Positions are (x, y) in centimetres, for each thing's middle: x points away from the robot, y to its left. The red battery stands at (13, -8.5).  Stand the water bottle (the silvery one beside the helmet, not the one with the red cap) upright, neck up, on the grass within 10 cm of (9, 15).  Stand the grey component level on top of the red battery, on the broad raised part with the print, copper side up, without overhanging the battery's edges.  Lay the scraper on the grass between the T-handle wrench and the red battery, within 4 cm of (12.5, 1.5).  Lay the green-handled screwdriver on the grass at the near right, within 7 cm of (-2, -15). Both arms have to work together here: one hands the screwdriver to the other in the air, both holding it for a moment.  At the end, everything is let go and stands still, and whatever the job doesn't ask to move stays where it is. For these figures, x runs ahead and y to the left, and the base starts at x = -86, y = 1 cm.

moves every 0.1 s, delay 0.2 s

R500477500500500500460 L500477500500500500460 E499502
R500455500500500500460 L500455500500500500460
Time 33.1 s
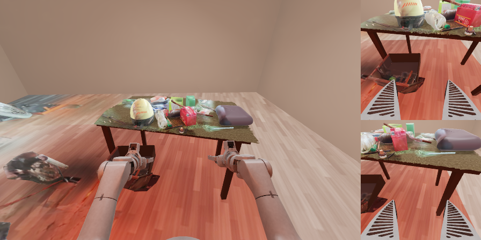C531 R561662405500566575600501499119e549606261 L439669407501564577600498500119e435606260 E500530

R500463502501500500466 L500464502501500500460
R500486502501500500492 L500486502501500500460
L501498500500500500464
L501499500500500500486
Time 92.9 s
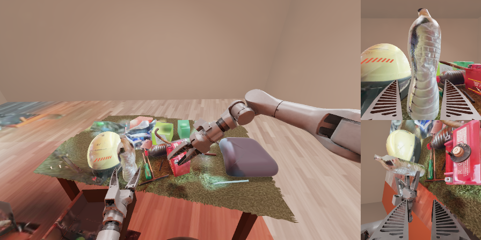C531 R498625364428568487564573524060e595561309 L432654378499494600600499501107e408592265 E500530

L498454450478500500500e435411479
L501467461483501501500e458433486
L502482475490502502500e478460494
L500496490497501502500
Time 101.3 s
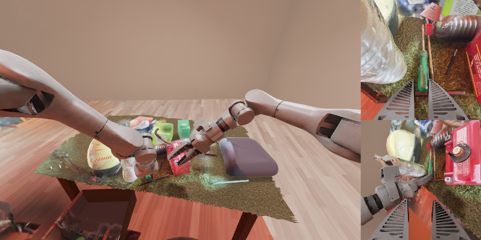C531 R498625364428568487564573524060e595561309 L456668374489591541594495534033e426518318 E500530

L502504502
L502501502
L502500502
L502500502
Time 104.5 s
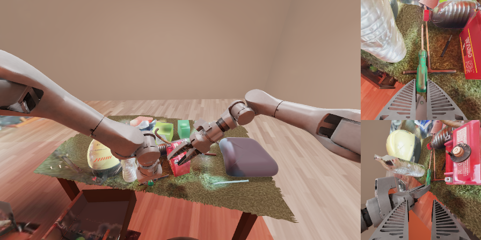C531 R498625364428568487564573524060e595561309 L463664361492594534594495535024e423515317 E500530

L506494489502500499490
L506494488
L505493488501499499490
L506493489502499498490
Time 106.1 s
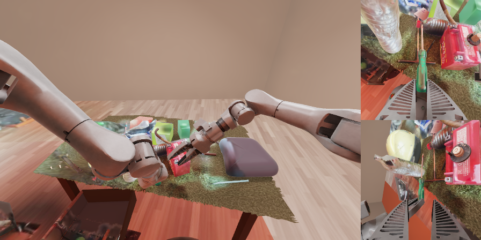C531 R498625364428568487564573524060e595561309 L474647350502588548591478536024e422508315 E500530

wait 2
R485513500e492505502
R453540497499501500500e474513506
R429561490e460520507
R437550489501499501500e463517505
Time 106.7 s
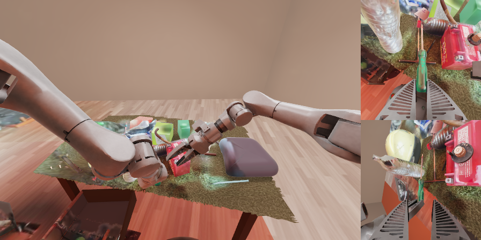C531 R494629364428568487564573523060e593562310 L474647350502588548590478537024e422508315 E500530

R467521494e480508503
R490505499
R499502500
R500502499
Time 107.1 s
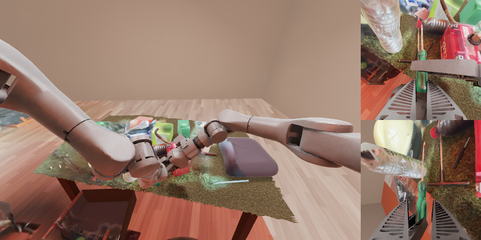C531 R476644361427567487564573524060e583568311 L474647350502588548590478537024e422508315 E500530

R500502499
R500502499
R500502499
R500502499
R500502499
R500502499
hold
R500501500500500500460
R500500500500500500460
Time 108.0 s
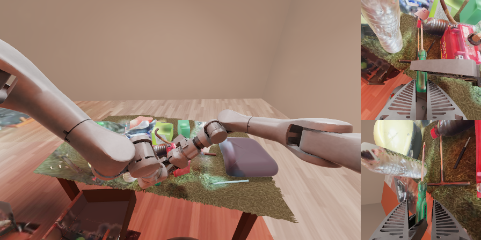C531 R475644361427567487564573524060e583568311 L474647350502588548590478537024e422508315 E500530

R500500500500500500460
R500500500500500500478
R500500500500500500478
R500500500500500500478
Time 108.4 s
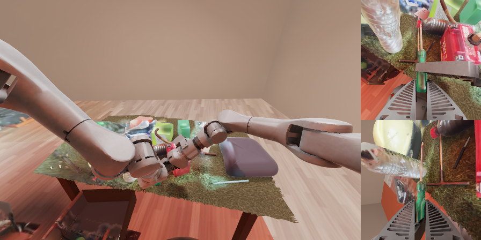C531 R476645361427567487564573524023e583568311 L474647350502588548590478537024e422508315 E500530

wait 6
L501500498500500500540
L502499497500500500540
L503494493500501500540
L503489489500501500527
L493471486493503501518
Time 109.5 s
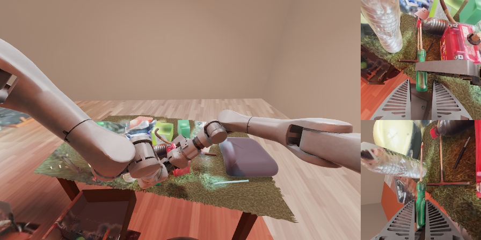C531 R475645361427567487564573524023e583568311 L474647349502588548591478537058e421507314 E500530

L484456484485505501509
L476446490483506501500
L468445495484506501500
L480465501492504500500
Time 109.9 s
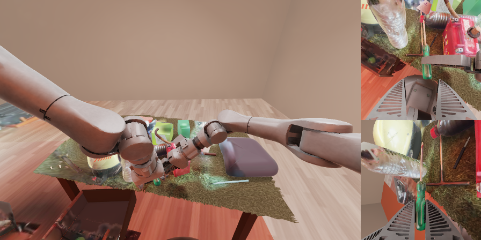C531 R475645361427567487564573524023e583568311 L470636341502594533593486535079e413496305 E500530

L494485506e494490487
L499498501e502495498
hold
hold
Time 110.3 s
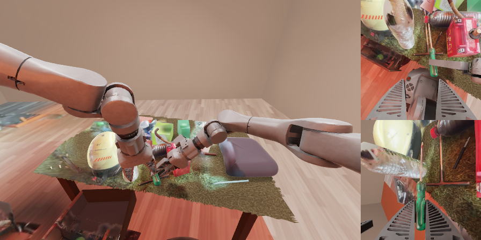C531 R475645361427567487564573524023e583568311 L463625340503597523594489532079e404488293 E500530

hold
hold
R503503499502498498490e499497502
R511511497507493493490e503490505
R524518497514487487490e507479508
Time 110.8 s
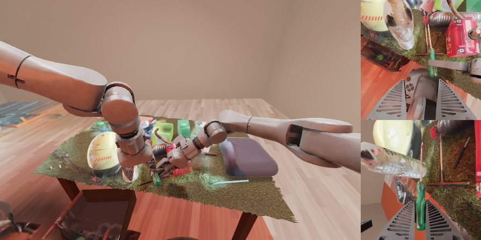C531 R476645360428568487564573524023e583567311 L464625340503597523594489532079e404487292 E500530

R537521500520481484490e512470511
R550521504523476481490e515462511
R561517508524474480490e517456510
R567510510524472480490e520452507
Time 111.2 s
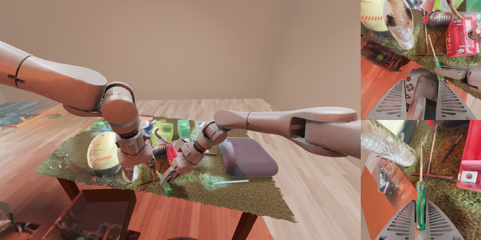C531 R489656358446583488569552551023e586559314 L464625340503597523594489532079e404487292 E500530

R569504510521472481490e520452503
R564497508517474484490e518455500
R556494505513478487490e517460497
R542492503509483491490e514468496
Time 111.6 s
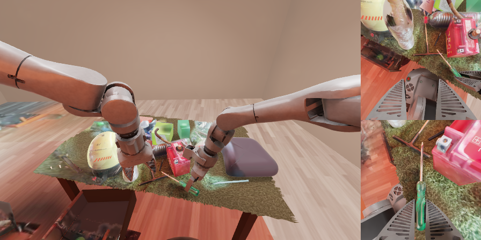C531 R517662360475597500551513585023e594543316 L464625340503597523594489532079e404487292 E500530

R524492503505490495490e508479497
R508493503503496499490e504490499
R500496503
R499498503
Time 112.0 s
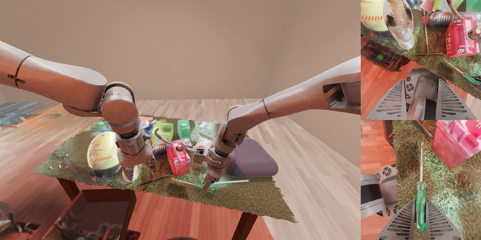C531 R531660361486599506533499594023e598533315 L464625340503597523594489532079e404487292 E500530

R499498503
R500498503
R500498503
R500499502
R499499502
R499499502
R500499502
R500499502
R499499502
R499499502
R499499502
R499499502
R499499502
R499499502
R500499502
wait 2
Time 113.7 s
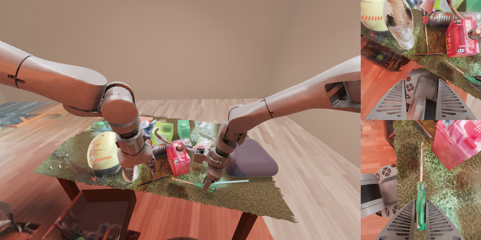C531 R531660361485599507533498594023e599532315 L464625340503597523594489532079e404487292 E500530

hold
R500503500
R500507500
R500509499
R501508498
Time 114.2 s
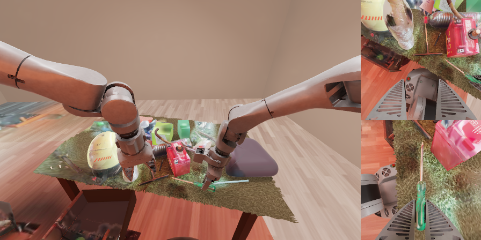C531 R531660362485599507533498595023e599532315 L464625340503597523594489532079e404487292 E500530

R501507499
R501508499
R501508499
R501507498
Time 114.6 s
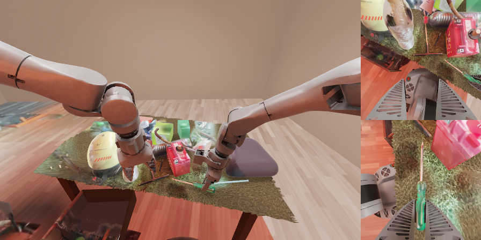C531 R531662362485599507533498595023e598534315 L464625340503597523594489532079e404487292 E500530

R501504499
R501503499
R501502499
R500502498
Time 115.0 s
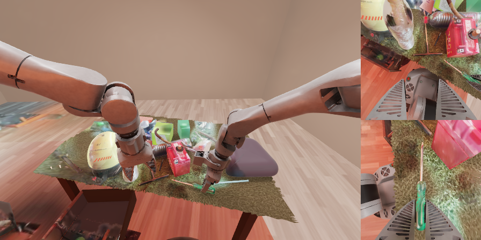C531 R531664362485599507533498595023e598535315 L464625340503597523594489532079e404487292 E500530

R500502498
R501502498
R501502498
R501502498
R501502498
R501502498
R500501499
hold
R500500499499500499534
R500500499499500499534
R501496499500500500530
R501491498500500500506
R505472499501500504500
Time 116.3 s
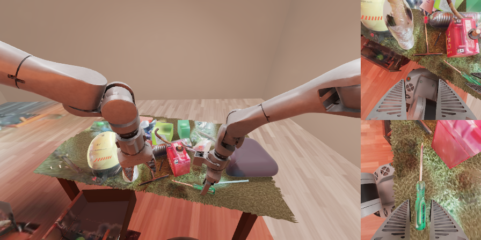C531 R531664361486599507532498595052e598534315 L464625340503597523594489532079e404487292 E500530

R509455498502500508500
R511446500503501510500
R510445502504501510500
R506465503503501506500
